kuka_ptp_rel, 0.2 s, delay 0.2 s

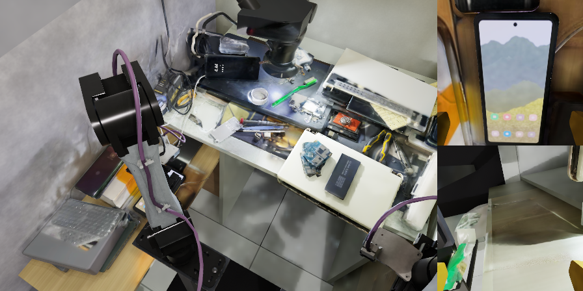R joints -33 54 47 -76 -4 -112, 127 -234 285, 14 0 -99, 97 -18 14, 93. L joints 54 109 33 -10 4 55, 151 357 68, 11 2 -99, -1 -100 -2, 92. Camera -118 2 868, 48 27 -83, 49 -87 0

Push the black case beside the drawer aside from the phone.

R: GRIP(93.0)
L: PTP_REL {A1 0.05, A2 -0.10, A3 -0.10, A4 0.06, A5 -0.14, A6 0.19}
L: GRIP(93.0)
